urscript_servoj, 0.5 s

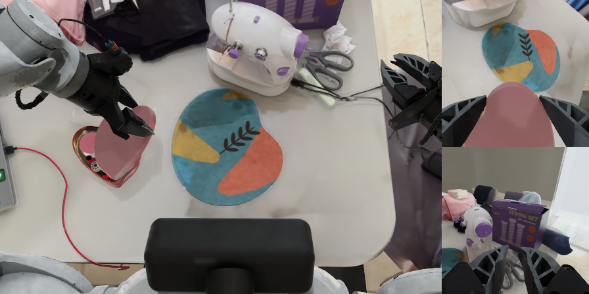R joints -102 -79 124 -125 8 29 60, 420 -244 191, 82 54 -17, 56 -83 7, 19. L joints 123 51 -97 -110 -99 19 -38, 357 172 125, -1 -47 -88, -83 -48 27, 68. Camera -7 -17 886, 38 6 -92, 3 -100 -5
servoj([-1.7879, -1.3738, 2.1602, -2.1863, 0.1358, 0.5053, 1.0558]) # right
rq_move(195) # right
servoj([2.1455, 0.8943, -1.7003, -1.9216, -1.7264, 0.3378, -0.6604]) # left
rq_move(36) # left

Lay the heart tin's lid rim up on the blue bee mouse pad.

servoj([-1.8306, -1.3463, 2.0895, -2.0981, 0.2314, 0.2187, 1.2690]) # right
rq_move(197) # right
servoj([2.2878, 0.7759, -1.7948, -1.8390, -1.8508, 0.2081, -0.8075]) # left
rq_move(54) # left
